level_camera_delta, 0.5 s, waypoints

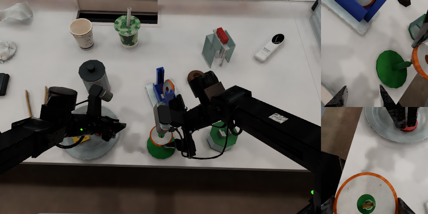R 20 644 257, -71 70 -9, -14 -1 99, 64. L -106 652 290, 73 61 31, 66 -51 -55, 34. Camera 737, 2 88 47, 100 -2 0

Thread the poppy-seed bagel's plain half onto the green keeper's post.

R501500502501501498496 L484509499506503506499
